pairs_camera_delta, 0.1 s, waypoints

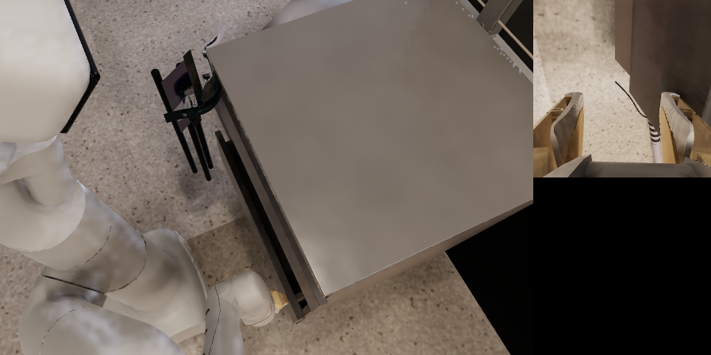R 4 343 1024, 26 33 91, 88 -47 -8, 77. Camera 684, 0 -41 -91

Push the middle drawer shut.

position x=+10 y=-1 z=+4 rotation rx=+1.2 ry=+1.6 rz=-0.2 grip=+5
